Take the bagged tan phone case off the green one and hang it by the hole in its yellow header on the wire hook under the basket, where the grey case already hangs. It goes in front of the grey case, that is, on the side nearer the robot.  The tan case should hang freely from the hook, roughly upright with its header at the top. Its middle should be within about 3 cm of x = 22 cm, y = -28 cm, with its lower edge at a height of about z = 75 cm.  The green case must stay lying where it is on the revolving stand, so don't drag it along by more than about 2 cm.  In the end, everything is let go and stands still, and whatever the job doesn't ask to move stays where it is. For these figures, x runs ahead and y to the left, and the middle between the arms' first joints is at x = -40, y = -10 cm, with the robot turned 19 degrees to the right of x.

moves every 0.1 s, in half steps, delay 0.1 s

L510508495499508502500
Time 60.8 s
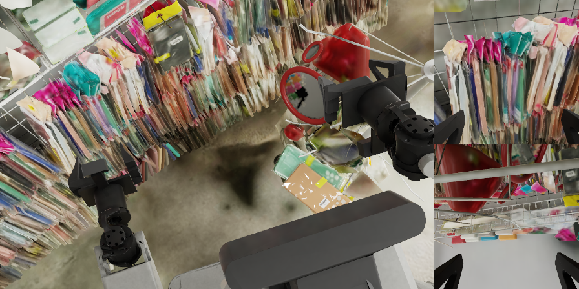C576 R552710332473562573405496469089e668713284 L438770312471534589595500531089e495762163

L521518488499516502500
L534536479498530506500
L543552470496540507500
L555562465495550509500
L562564465496554511500
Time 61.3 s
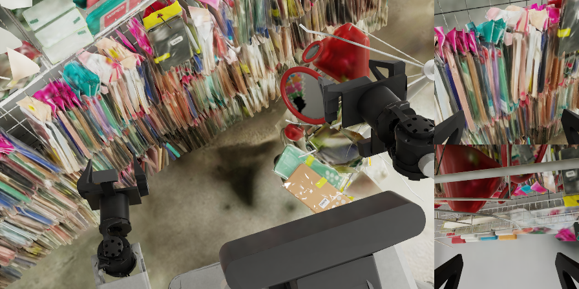C576 R552710332473562573405496469089e668713284 L446776309490533594599503510089e485759155

L565566466496558511500
L565568468496558511500
L562564472496558511500
L563562474496558511500
L560556484498556512500
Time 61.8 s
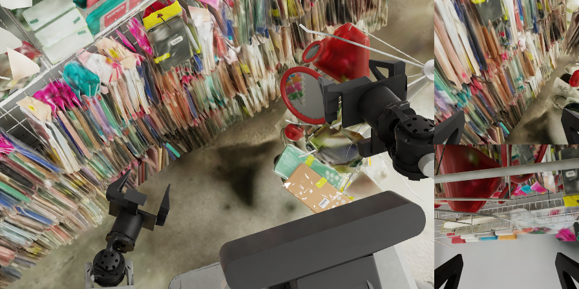C576 R552710332473562573405496469089e668713284 L464793301534536587591509460089e461754149

L559554487500556513500
L560552490498556512500
L559552492498556512500
L559550498500556513500
L558548502501556511500
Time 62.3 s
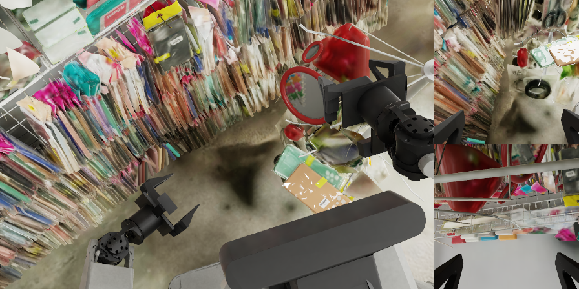C576 R552710332473562573405496469089e668713284 L481805297567540563563514424089e445754158

L555544505501552511500
L531526508501532509500
L533526509502532507500
L525520502501524504500
L542534499498534508500
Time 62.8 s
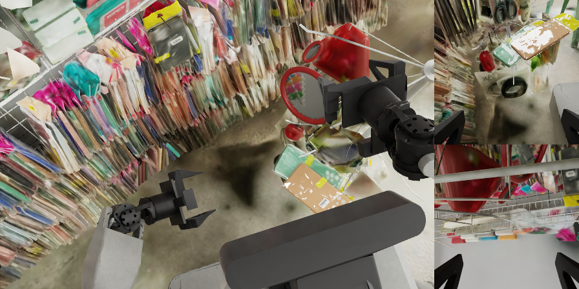C576 R552710332473562573405496469089e668713284 L495816297583546531526517405089e439759177

L529516509503524505500
L545526510501534504500
L530516512501522503500
L546528508500532506500
L534514511501524504500
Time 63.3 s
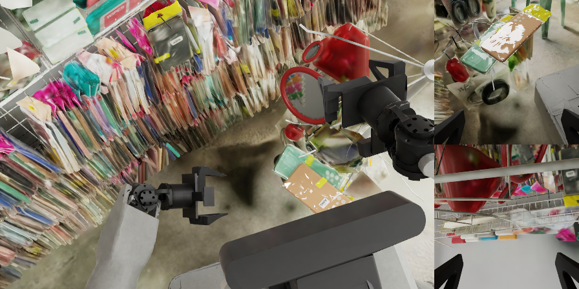C576 R552710332473562573405496469089e668713284 L505822297586549509500517401089e440763191

L549528510500534506500
L535514515503524503500
L551524517500532506500
L538510519501522503500
L556524516498534506500
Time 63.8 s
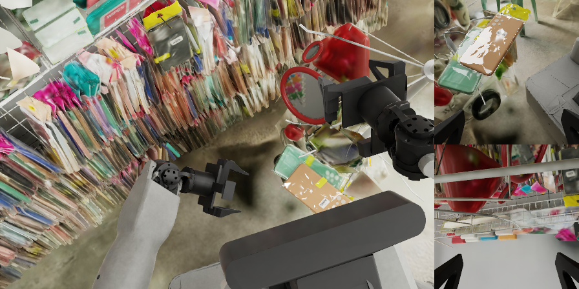C576 R552710332473562573405496469089e668713284 L517828299584553487475516405089e445766206

L541512517501524503500
L558520523500530506500
L579514536503536505500
L580518532500536506500
L579500542502526501500
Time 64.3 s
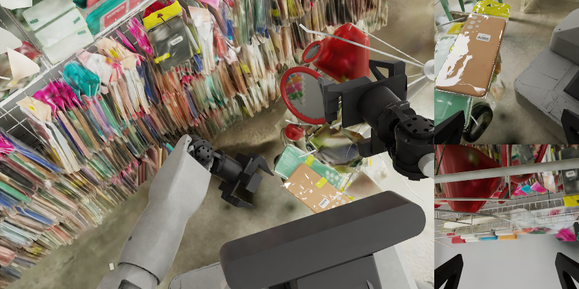C576 R552710332473562573405496469089e668713284 L531834302574557464448513415089e455767224

L550496533502516501500e528488570
L527502519499510502500e507486551
L501504509
L491502508
L495504496
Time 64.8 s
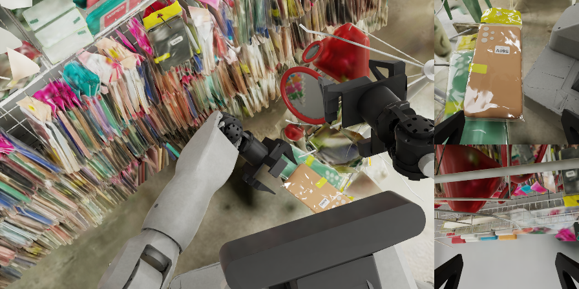C576 R552710332473562573405496469089e668713284 L541832309569558456439514422089e463765239

L496504492
L496504492
L497504495
L497504497
hold
hold
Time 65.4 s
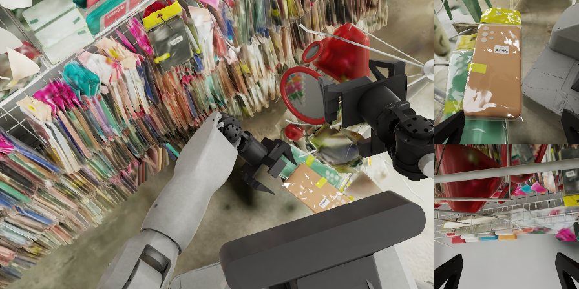C576 R552710332473562573405496469089e668713284 L541833309569558456439513422089e463765239

L519510500
L537518502500502500500
L557526499500504500500
L568522503501506498500
L555512505
L540508507e522494522
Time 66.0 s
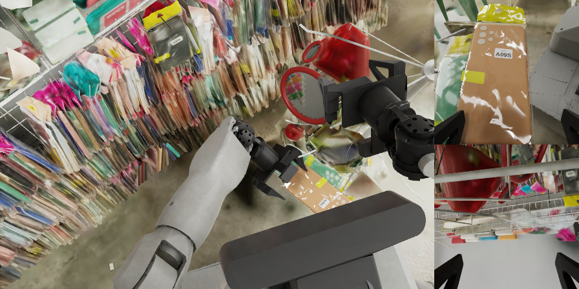C576 R552710332473562573405496469089e668713284 L550839306568557453437512423089e470765241

L529514501e513496517
L514512502
L515508500
L518506497
L520506496
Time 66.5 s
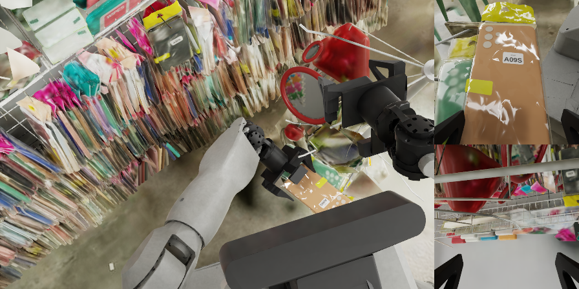C576 R552710332473562573405496469089e668713284 L555842306568557454437512423089e473764244

L516508495
L514510494
L515510492
L515506492
L514506496
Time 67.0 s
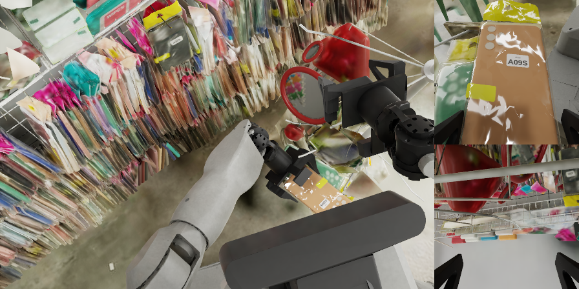C576 R552710332473562573405496469089e668713284 L558844305568557454437513423089e475764244

L509504497
L506500500
L506498500
L506500500
L506500500
L506500500
L504500499
L504498499
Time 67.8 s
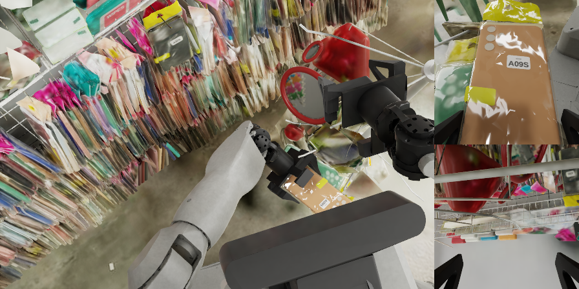C576 R552710332473562573405496469089e668713284 L558845305568557454437513423089e476765244

hold
hold
hold
hold
L497500501500502500494
L500500500500502500494
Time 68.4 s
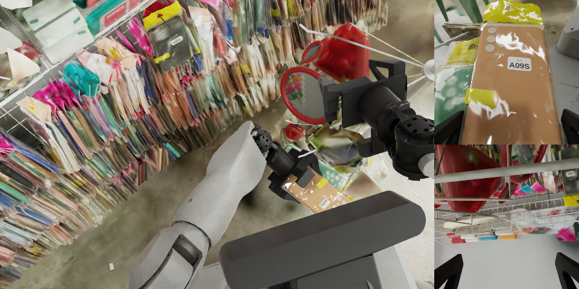C576 R552710332473562573405496469089e668713284 L559844304568557454437513424088e476765244

L499500502500500500488
L499500502500500500488
L497500501500500500488
L497500501500500500494
L499500502500500500494
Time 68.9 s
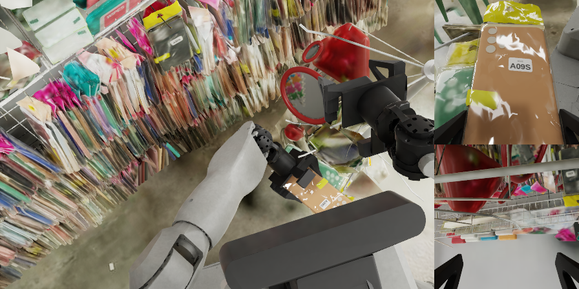C576 R552710332473562573405496469089e668713284 L559844304568557454437513424083e477765244

L496496499500500500494
L493492496500500500504
L478486484
L466482476
L443488463
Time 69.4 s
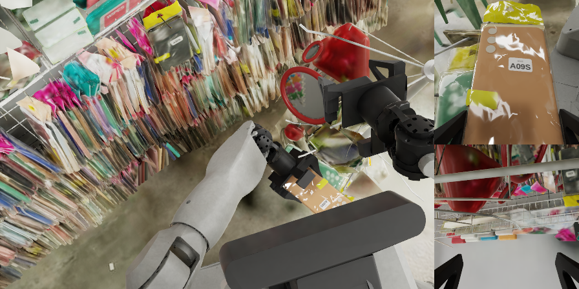C576 R552710332473562573405496469089e668713284 L558842303568557454436515425083e473765242

L429492458500496500500
L414490455499490497500
L435492468499490497500
L429488467499488496500
L455488477501492496500
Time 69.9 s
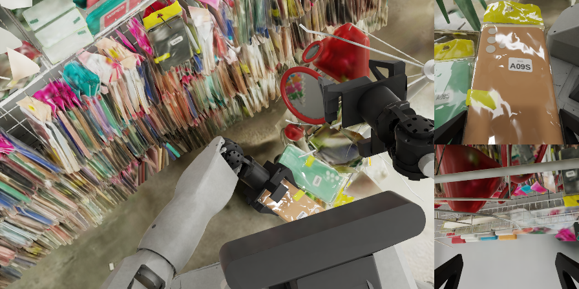C576 R552710332473562573405496469089e668713284 L542839295571556457440516422083e458767229

L447470483503482490500
L443480488502480492500
L426468482502474488500
L433480480500480494500
L427464487502470488500
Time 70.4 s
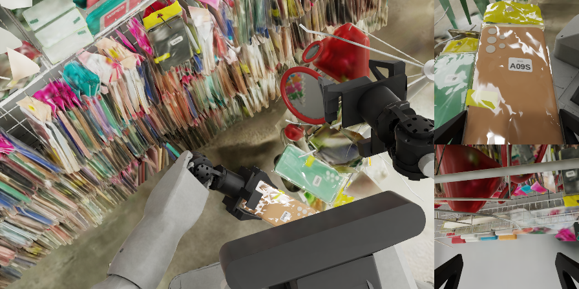C576 R552710332473562573405496469089e668713284 L531832293580552469453522415083e447766217

L418450499504458480500
L424434509506450475500
L420450501502452480500
L437452505502452480500
L450446511504454476500
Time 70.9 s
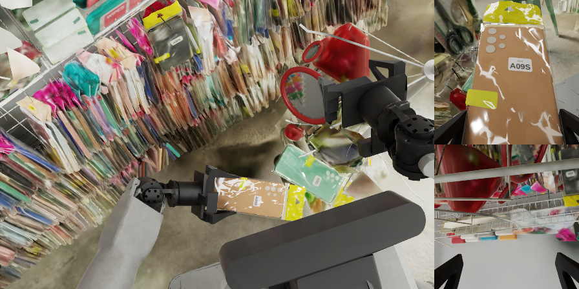C576 R552710332473562573405496469089e668713284 L509818297593536508496532405083e433760195

L465442518505454477500
L465444524505452477500
L471444526505452477500
L474446527504454476500
L484444531504454476500
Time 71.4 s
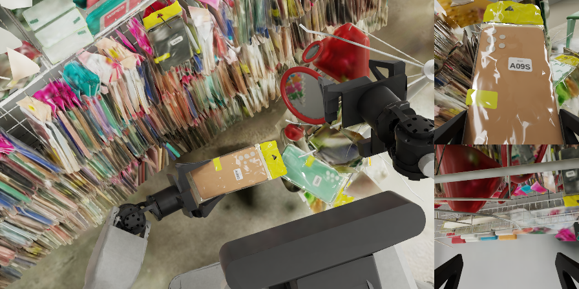C576 R552710332473562573405496469089e668713284 L498804305585516550543533416083e435758178

L492440537506452475500
L498440539506452475500
L500442540506452475500
L505440544507452473500e607524474
L508438547507452473500e619526484
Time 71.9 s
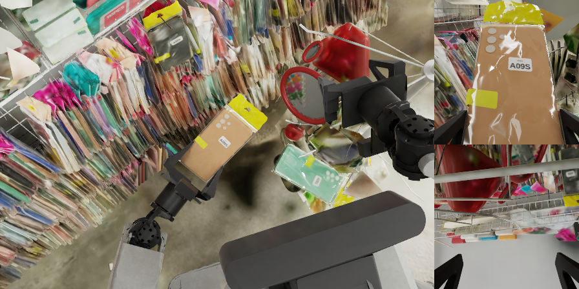C576 R552710332473562573405496469089e668713284 L494789316558497582580524445083e450760168

L514440549506452475500
L515456532506468483500
L513458532505470485500
L503472524503478490500
L509464530504474487500
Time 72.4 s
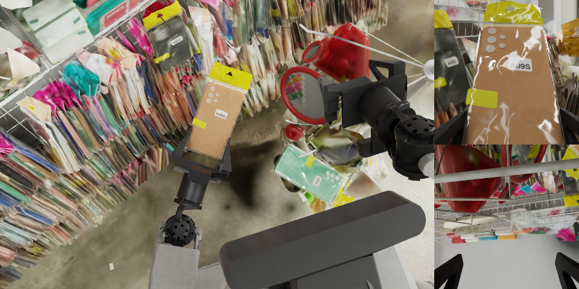C576 R552710332473562573405496469089e668713284 L495779326527487595596512475083e472765167

L515456538506466483500
Re500500500 L514468528504476487500e555506518
Re500500500 L518482510502494492500e499504510
L505486512501490496500
Re500500500 L485488514501488498500e490504511
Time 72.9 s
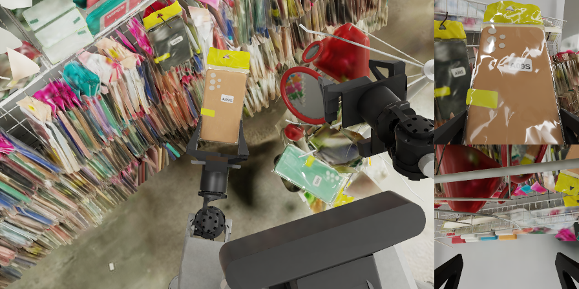C576 R552710332473562573405496469089e668713284 L499773330509482598600503492083e485766170

Re500500500 L501486509e475504513
Re500500500 L508490502e453504510
L498486512503488497500
Re500500500 L495486515503488499500e494506517
L508482515502492494500
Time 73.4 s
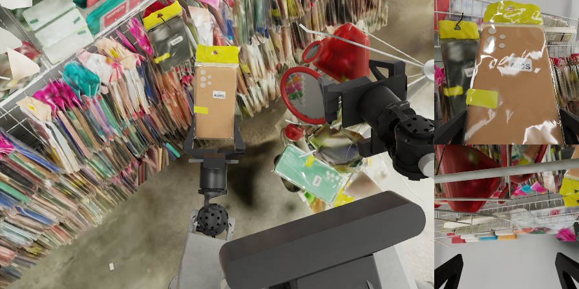C576 R552710332473562573405496469089e668713284 L497772333500482598600501500083e480767172

Re500500500 L510486507e486504512
Re500500500 L492494504e465502510
L498490508502496501500
L498490508
L501494504
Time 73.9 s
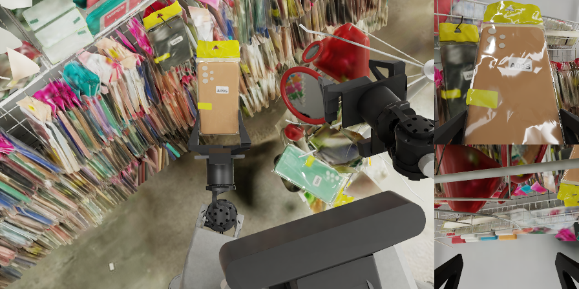C576 R552710332473562573405496469089e668713284 L499770334497481598600499503083e478768175

L501496503
L499496502
hold
Re500500500 Le482500505
L495502503500494500500
Re500500500 L496502501e480502508
L487508500500488500500
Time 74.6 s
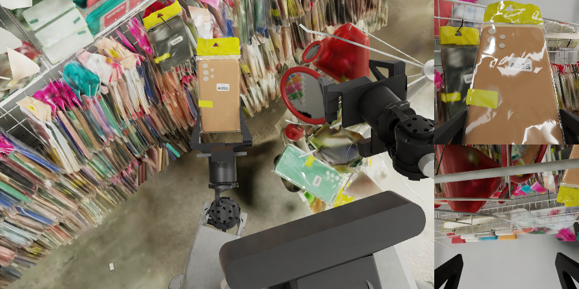C576 R552710332473562573405496469089e668713284 L500769335496480598600498504083e477768176

Re500500500 L494506500500494500500e482502509
Re500500500 L498506499e465500512
L492508504500488500500
Re500500500 L482506505501486503500e489502515
Re500500500 L492504504500492500500e476502515
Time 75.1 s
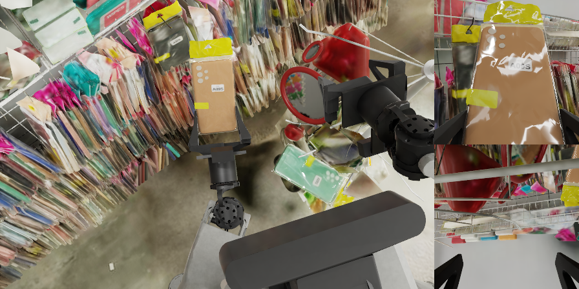C576 R552710332473562573405496469089e668713284 L497770335486480597599499514083e473768179

L496508505500488500500
Re500500500 L482506503502486501500e491502514
L480512510502480501500
Re500500500 L493508508500488500500e500504521
Re500500500 L496502505e479502519
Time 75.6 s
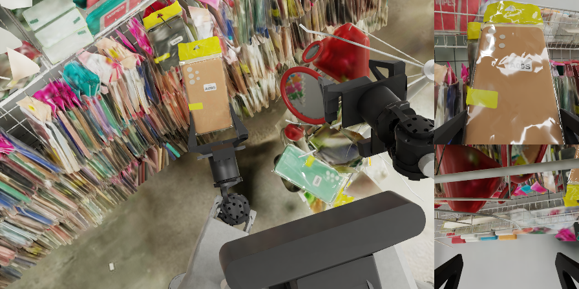C576 R552710332473562573405496469089e668713284 L495772336477480595597500524083e473769182

L491502510502488501500
Re500500500 L480504508501486503500e503504518
L482504517500484500500e522506524
Re500500500 L496502513501490498500e501504523
L492500518501486498500
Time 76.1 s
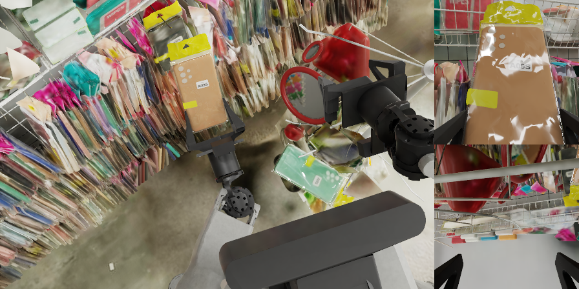C576 R552710332473562573405496469089e668713284 L492774338465479591594500535083e474770187

L490496524500488500500
L484496524500488500500
L494496519500494500500
L496498511
L496500505
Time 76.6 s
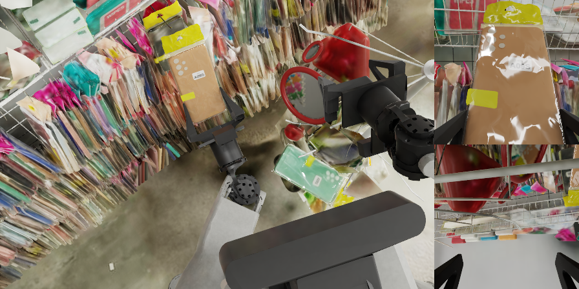C576 R552710332473562573405496469089e668713284 L490773343459479589591499542083e477771193

hold
hold
hold
L489494507500496500500
L480484517
L483482520e513502511
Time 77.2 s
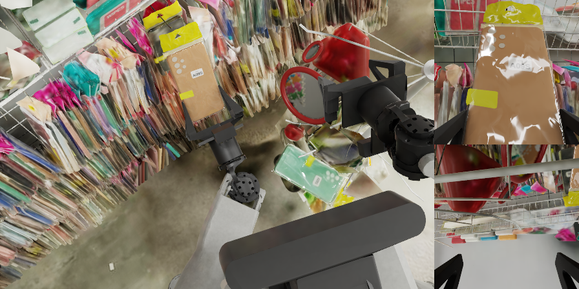C576 R552710332473562573405496469089e668713284 L489772344458479588590500543083e477771194

L489488515e531500502
L499498508
L507506504
L503508505
L501508504
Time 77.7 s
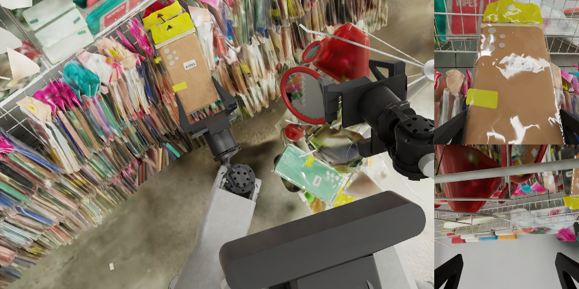C576 R552710332473562573405496469089e668713284 L486770348456479587589499545083e481772196

L499512504
L499510504
L498510506
L496512507
L491512514506502502500
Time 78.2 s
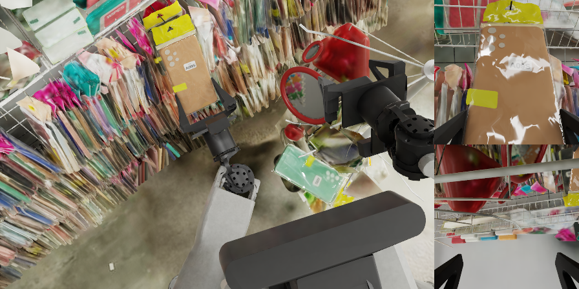C576 R552710332473562573405496469089e668713284 L486773348457479588590500544083e481772197

L487512521511500504500e536500518
L484518529518500510500e545500531
L488524530524498510500
L496526532526502511500
L485520539525500512500e518498569
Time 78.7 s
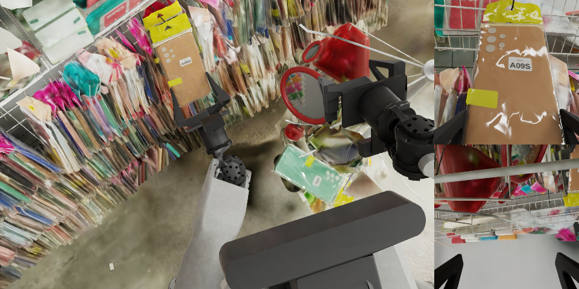C576 R552710332473562573405496469089e668713284 L483777354459463583590499544083e486772204

L487512527516500509500e526496548
L493510521513500504500
L505504518516502503500
L496514518511500506500
L492506518509500505500e513494538
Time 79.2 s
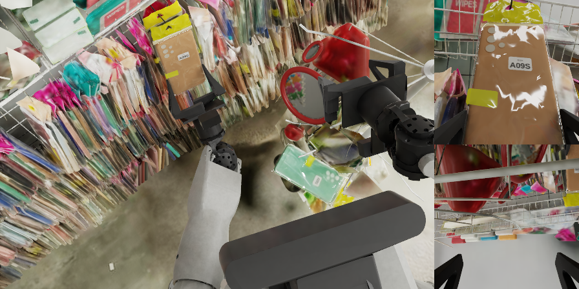C576 R552710332473562573405496469089e668713284 L480780360463448577590499544083e488771217

L494504511508500502500e518496523
L499504510506500502500
L503504511508502502500
L496504513509502505500
L496504513507500504500
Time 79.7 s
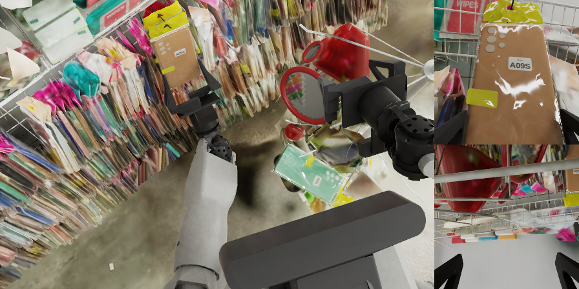C576 R552710332473562573405496469089e668713284 L478781363464441573590499544083e490770224

L499502508e510496516
Le513498504
L504500499
L505500497
L505502497
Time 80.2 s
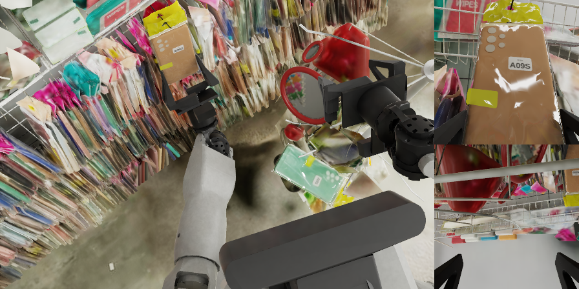C576 R552710332473562573405496469089e668713284 L477781365464439571589499545083e491769228

L503502497
hold
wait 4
L500500500500500500514
L500500500500500500507
L500500500500500500506
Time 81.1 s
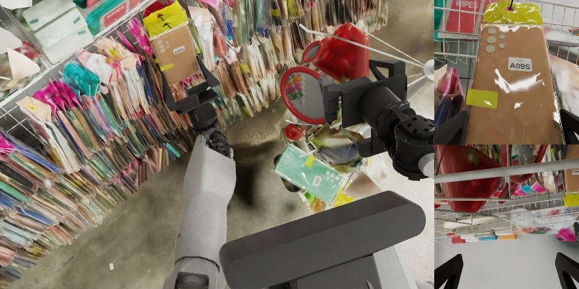C576 R552710332473562573405496469089e668713284 L477781364464439571590499544086e491769227

hold
hold
hold
L504500493
L507500485
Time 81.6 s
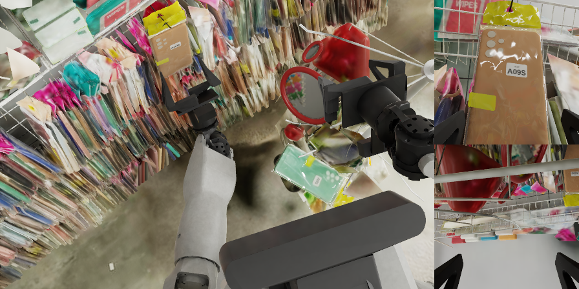C576 R552710332473562573405496469089e668713284 L478781364464439571590499544089e491769227

L511502472
L515504461
L516500436491500495500
Re500500500 L507504452490500497500e497508432
L504502436487500494500e496508415
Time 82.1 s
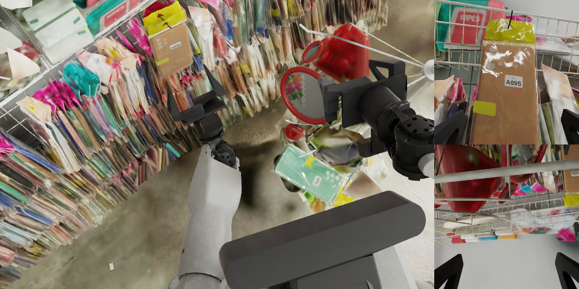C576 R552710332473562573405496469089e668713284 L481779356464440572590498543089e492771218

Re500500500 L501508458489500496500e480506443
Re500500500 L495494477e468504475
L494502473490500497500
Re500500500 L485494481492498498500e480502470
L484486463491498495500e486500447
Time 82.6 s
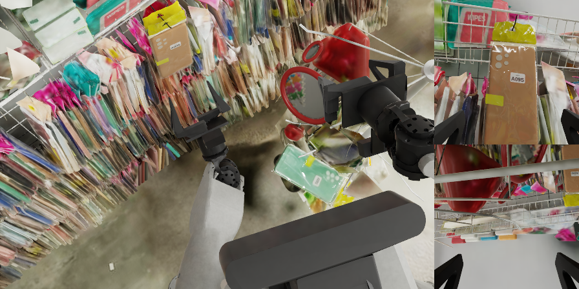C576 R552710332473562573405496469089e668713284 L482779348463447576590498543089e488772205

L493502464487500496500
L495500463489500494500
L498504480494500498500
L498504493
hold
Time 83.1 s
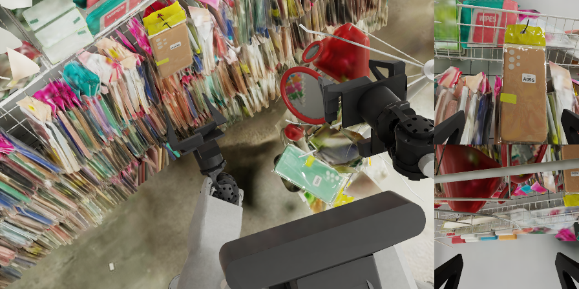C576 R552710332473562573405496469089e668713284 L480778341461454579590499544089e487771195

hold
hold
hold
hold
hold
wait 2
